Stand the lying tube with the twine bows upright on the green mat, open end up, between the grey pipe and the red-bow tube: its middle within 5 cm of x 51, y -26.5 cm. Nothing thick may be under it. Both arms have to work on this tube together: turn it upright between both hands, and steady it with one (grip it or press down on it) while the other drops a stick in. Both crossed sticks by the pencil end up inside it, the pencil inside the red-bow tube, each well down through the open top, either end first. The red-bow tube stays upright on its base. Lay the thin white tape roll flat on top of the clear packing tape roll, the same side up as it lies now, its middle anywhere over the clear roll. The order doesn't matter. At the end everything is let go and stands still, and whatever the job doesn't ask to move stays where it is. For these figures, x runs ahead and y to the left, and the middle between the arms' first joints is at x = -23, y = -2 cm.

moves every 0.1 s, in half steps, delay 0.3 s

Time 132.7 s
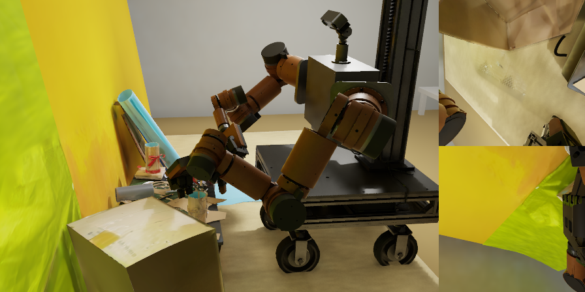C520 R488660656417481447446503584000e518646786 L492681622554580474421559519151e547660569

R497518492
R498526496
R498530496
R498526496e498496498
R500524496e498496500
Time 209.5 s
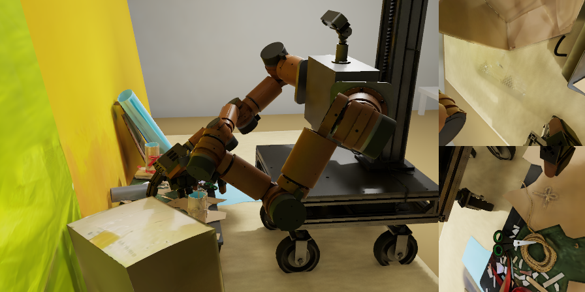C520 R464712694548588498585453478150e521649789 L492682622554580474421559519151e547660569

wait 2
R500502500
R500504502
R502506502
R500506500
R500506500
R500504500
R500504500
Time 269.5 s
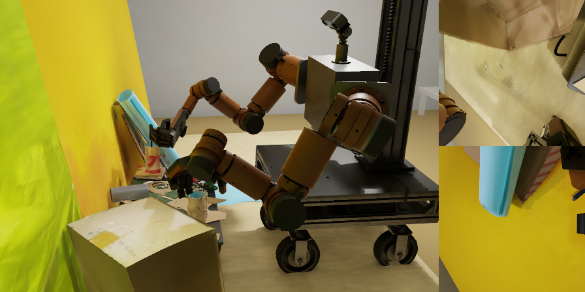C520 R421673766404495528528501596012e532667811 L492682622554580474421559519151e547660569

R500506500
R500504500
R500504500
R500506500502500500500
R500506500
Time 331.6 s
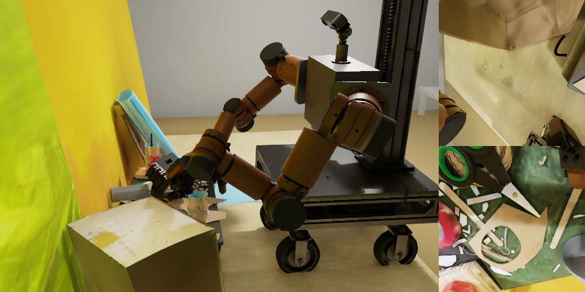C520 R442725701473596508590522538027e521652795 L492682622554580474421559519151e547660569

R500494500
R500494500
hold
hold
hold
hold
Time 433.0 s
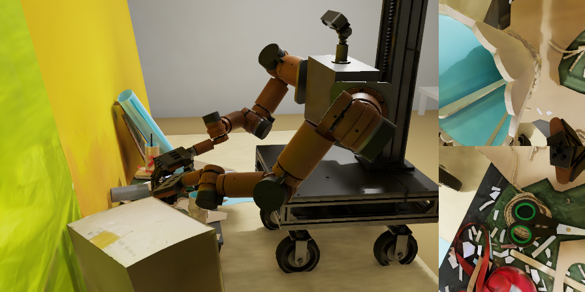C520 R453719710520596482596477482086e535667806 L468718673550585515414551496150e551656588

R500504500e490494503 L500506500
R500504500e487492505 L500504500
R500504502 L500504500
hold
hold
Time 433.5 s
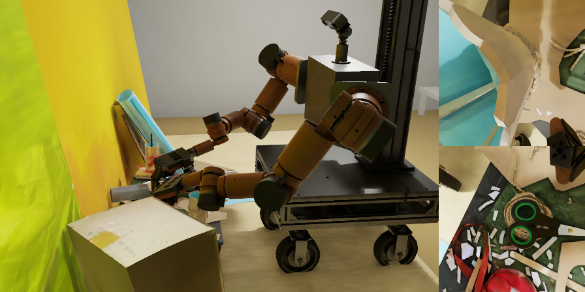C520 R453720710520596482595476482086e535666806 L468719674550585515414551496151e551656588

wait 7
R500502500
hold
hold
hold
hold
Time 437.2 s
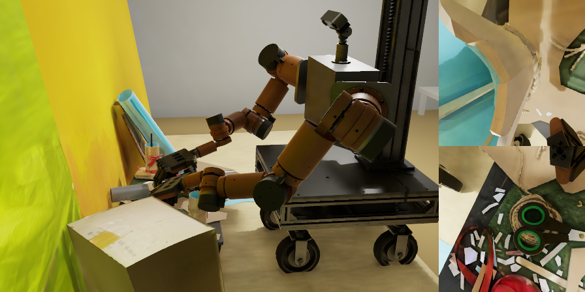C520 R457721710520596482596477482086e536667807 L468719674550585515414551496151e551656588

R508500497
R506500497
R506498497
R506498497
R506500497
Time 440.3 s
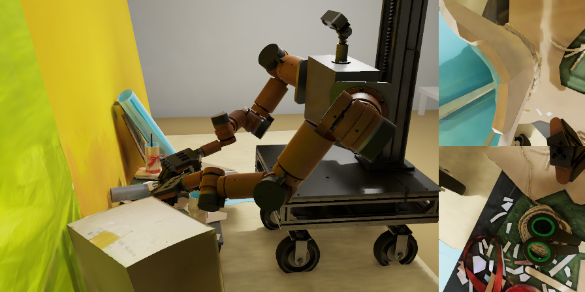C520 R461719708520596482596477482086e534666808 L468719674550585515414551496151e551656588

R487500507
R485500508
R487500507
R487500507
R489500505
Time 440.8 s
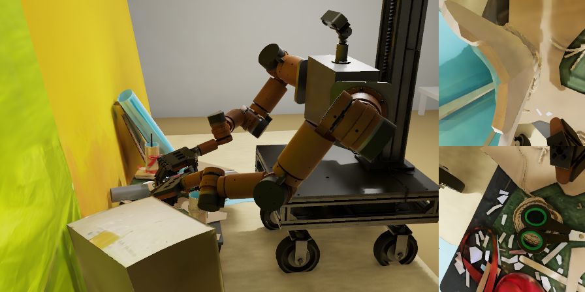C520 R457719710520596482596477482086e532664809 L468719674550585515414551496151e551656588

R491500505
R491500505
R491500505
R494500503
R494502503
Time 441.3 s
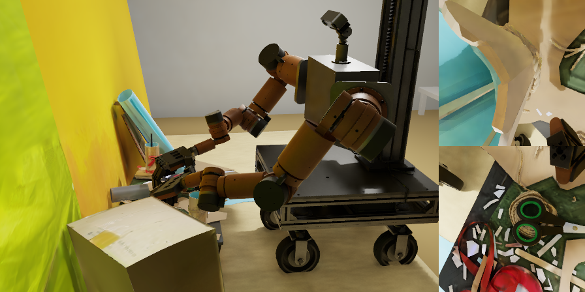C520 R455719712520596482596477482086e531664810 L468719674550585515414551496151e551656588

R494502503
R496500504
R496500502
hold
R498502502
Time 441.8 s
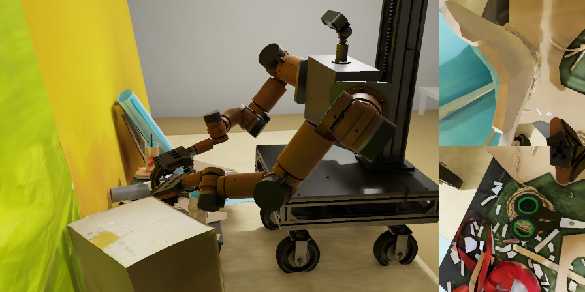C520 R453719713520596482596477482086e530663810 L468719674550585515414551496151e551656588

R496502504
R496502504
R498502502
R498504500
R498504500
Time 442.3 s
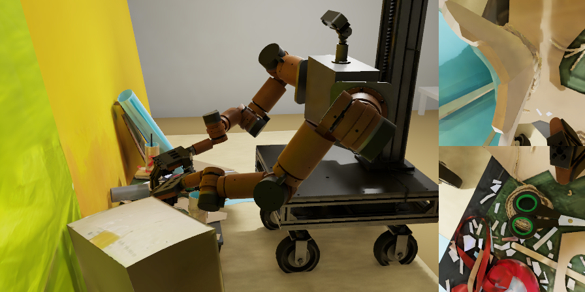C520 R452719713520596482596477482086e530663810 L468719674550585515414551496151e551656588

R500504500
hold
R500504500
R500504500
hold
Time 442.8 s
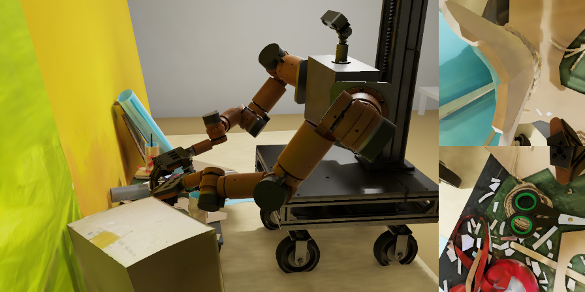C520 R452720713520596482596477482086e530663810 L468719674550585515414551496151e551656588

hold
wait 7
R500502498
R501502494 L500502500
R500502496
R500502498
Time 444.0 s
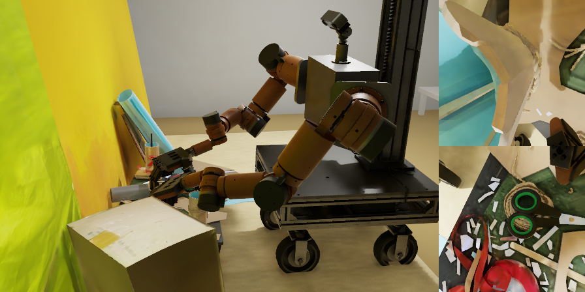C520 R452721713520596482596477482086e530663810 L468719674550585515414551496151e551656588

R506502497
R512500497
R512500497
R510500497
R512500497
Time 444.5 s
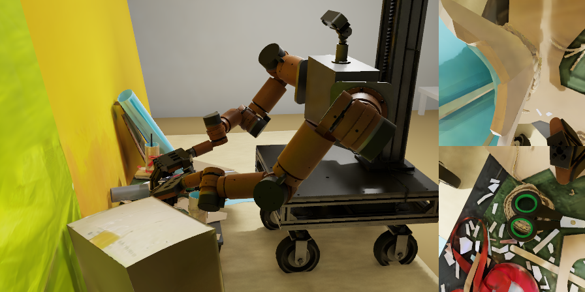C520 R453721712520596482596477482086e531663809 L468719674550585515414551496151e551656588

R512500497
R510500497
R506500499
R504500498
R506500497
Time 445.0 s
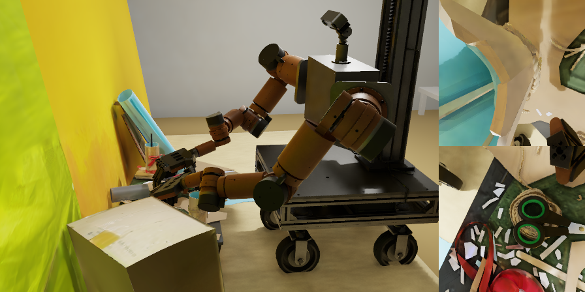C520 R456721712520596482596477482086e532664810 L468719674550585515414551496151e551656588

R506500497
R506500497
R506500497
R506500499
R504500498
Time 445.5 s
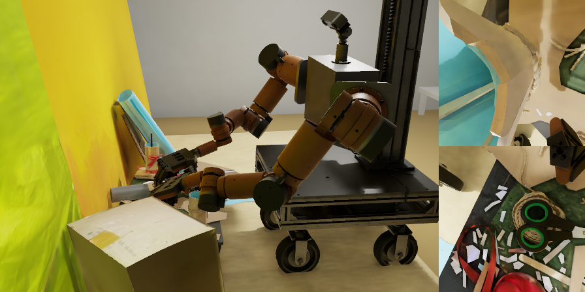C520 R457721711520596482596477482086e533665810 L468719674550585515414551496151e551656588

R504500498
R504500498
R504502496
R504502496
R504500498
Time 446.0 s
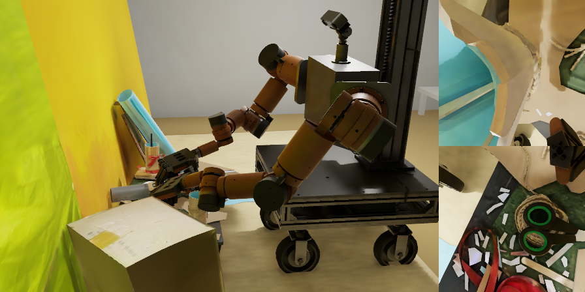C520 R459721711520596482596477482086e533665809 L468719674550585515414551496151e551656588

R504500498
R504500498
R504500496
R504500496
hold
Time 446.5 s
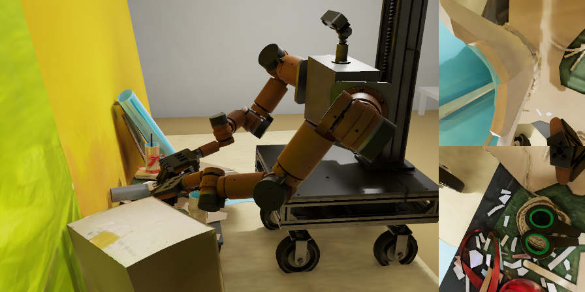C520 R460721710520596482596477482086e534665809 L468719674550585515414551496151e551656588

hold
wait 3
R500496500
R498492500
R492492501
R488494503
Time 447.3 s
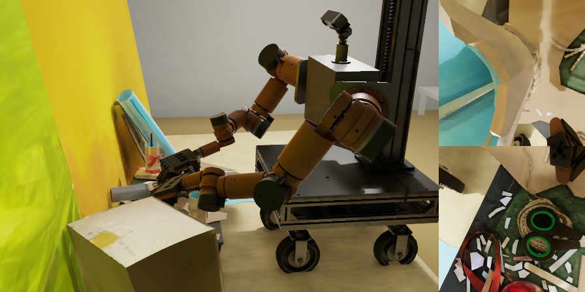C520 R460721710520596482596477482086e534666809 L468719674550585515414551496151e551656588

R488496503
R488496501
R492496501
R492498501
R492498501
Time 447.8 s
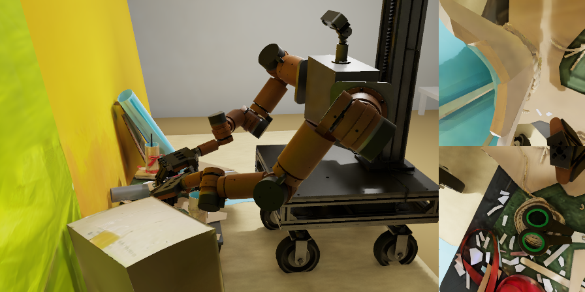C520 R458719710520596482596477482086e533665809 L468719674550585515414551496151e551656588

R492498501
R492500501
R492500501
R494500501
R494500501
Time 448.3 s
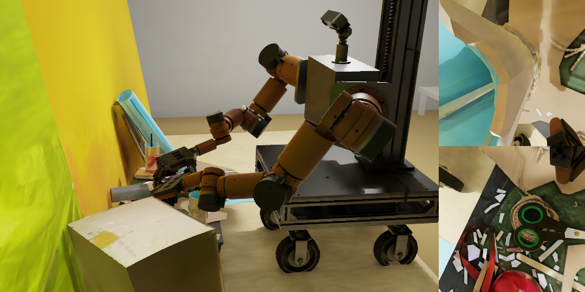C520 R456719710520596482596477482086e531664809 L468719674550585515414551496151e551656588

R494500501
hold
hold
R496500502 L500500498
R494500501
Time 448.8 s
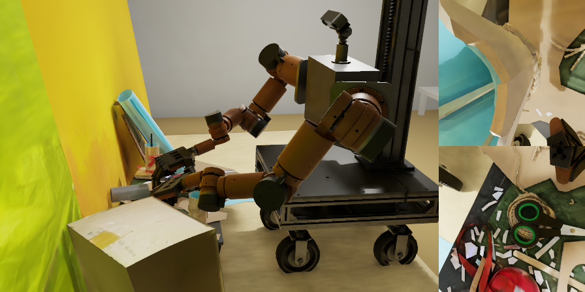C520 R455719710520596482596477482086e531663809 L468719674550585515414551496151e551656588

R494500499
hold
L498500496
L498500496
L500500496
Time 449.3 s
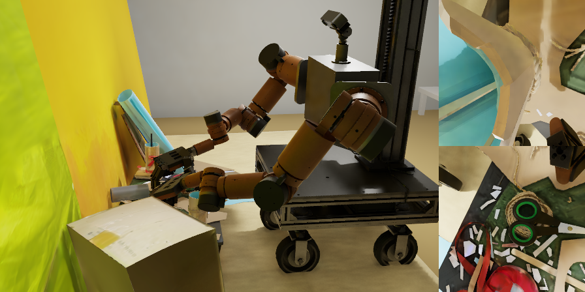C520 R453719710520596482596477482086e530663809 L468719674550585515414551496151e551657588

L500500496
hold
L498500498
hold
hold
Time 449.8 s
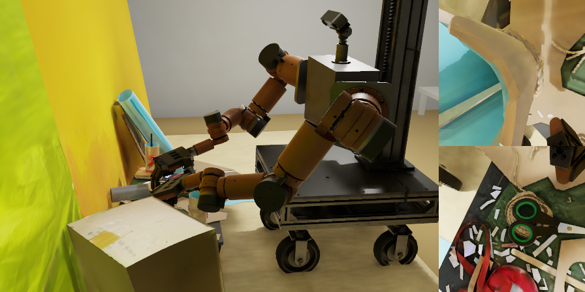C520 R453719710520596482596477482086e530663808 L468720673550585515414551496151e551657588

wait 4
R500500502 L500498500
R498502502 L500496500
R496504502
R496504502 L500496500
hold
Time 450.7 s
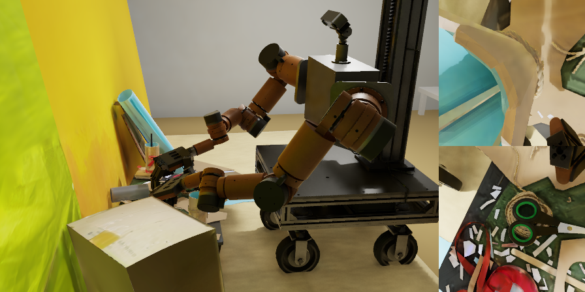C520 R453719711520596482596477482086e530663809 L468719672550585515414551496151e551657587

R500502500 L500498500
R500504500 L500496500
R500506500 L500494500
hold
hold
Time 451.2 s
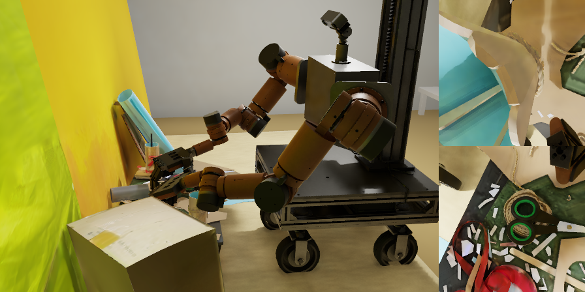C520 R453720711520596482596477482086e530663808 L468719672550585515414551496151e551657587

R500502500
R500504500
hold
hold
R500502500
hold
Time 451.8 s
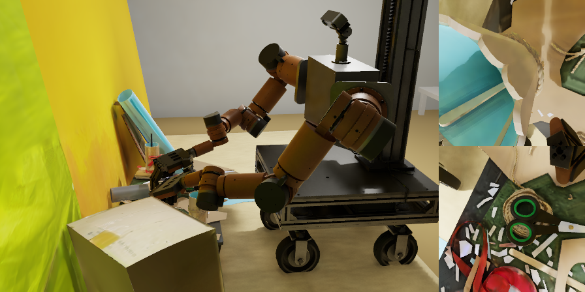C520 R453721711520596482596477482086e530663808 L468718672550585515414551496151e551657587

R500502500
R500504500
hold
hold
R500502500
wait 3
R500498500
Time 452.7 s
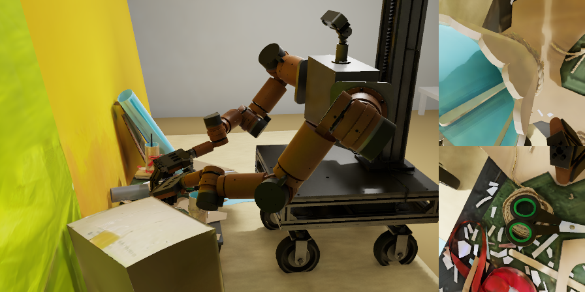C520 R453721711520596482596477482086e531663808 L468718672550585515414551496151e551657587

R500496500
hold
hold
hold
hold
R502498500
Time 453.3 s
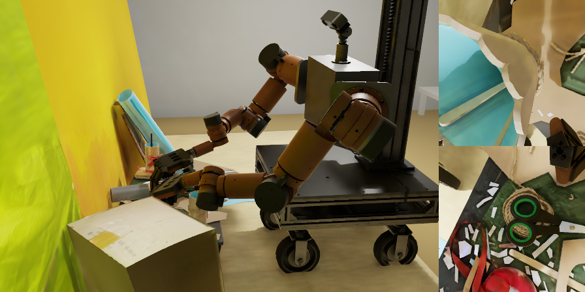C520 R453721711520596482596477482086e531663808 L468718672550585515414551496151e551657587

R506500499
R508500499
R510500499
R510500499
R508500497
R508500497
R510498499
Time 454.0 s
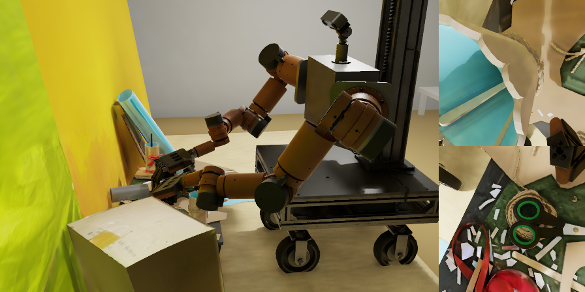C520 R454721711520596482596477482086e531664808 L468718672550585515414551496151e551657587

R510500499
R508500497
R504500498
R504500498
R506500499
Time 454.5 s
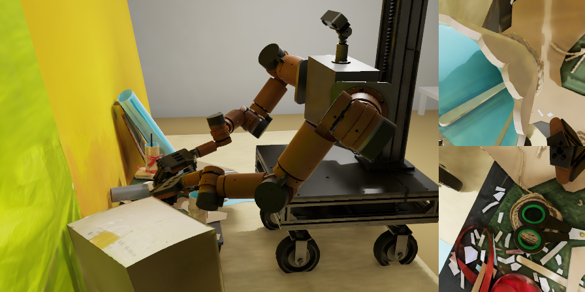C520 R457721710520596482596477482086e532665808 L468718672550585515414551496151e551657587

R506500499
R506500499
R506498497
R504500496
R504500498
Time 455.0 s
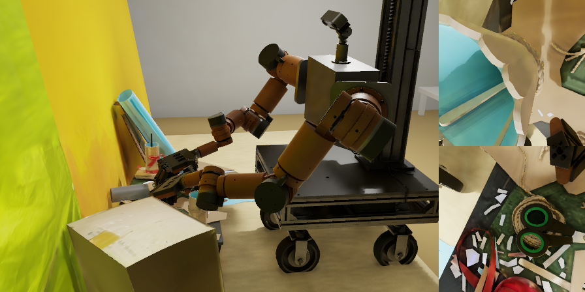C520 R458721710520596482596477482086e533665808 L468718672550585515414551496151e551657587

R504500500
R504500498
R504500498
R504500498
R504500498
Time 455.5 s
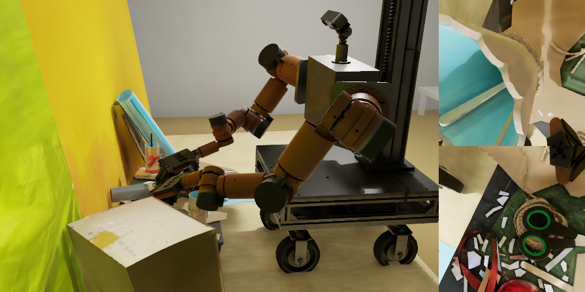C520 R459721709520596482596477482086e534665808 L468718672550585515414551496151e551657587

R506498499
R506498499
R504500498
hold
Re492494501
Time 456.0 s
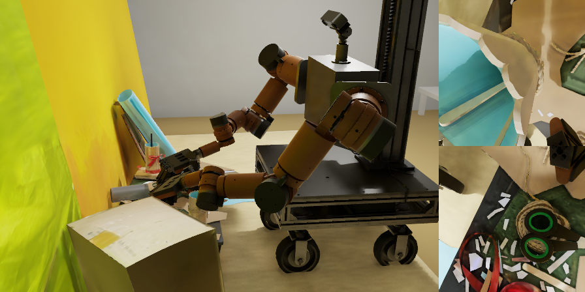C520 R460721709520596482596477482086e534665808 L468718672550585515414551496151e551657587

Re492494501
hold
hold
hold
hold
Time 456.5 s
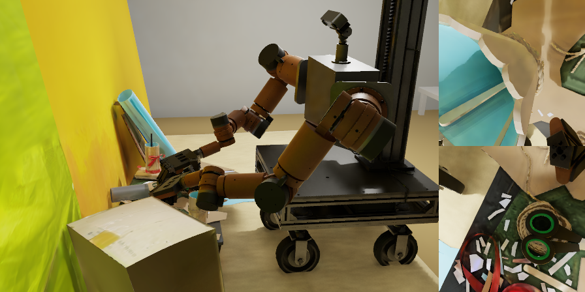C520 R461721709520596482596477482086e533665808 L468718672550585515414551496151e551657587

hold
hold
hold
R496498500
R492494501
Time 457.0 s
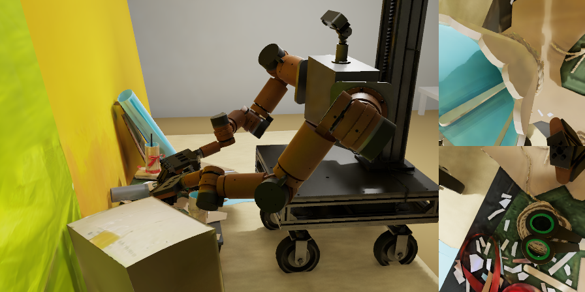C520 R461721709520596482596477482086e533665808 L468718672550585515414551496151e551657587

R488494503
R485496505
R487498505
R488500503
R490500503
R490500503
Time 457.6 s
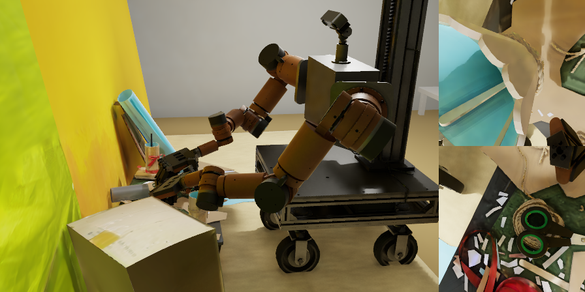C520 R458720709520596482596477482086e532664808 L468718672550585515414551496151e551657587

R490500503
R492500503
R494500503
R494502501
R494502501
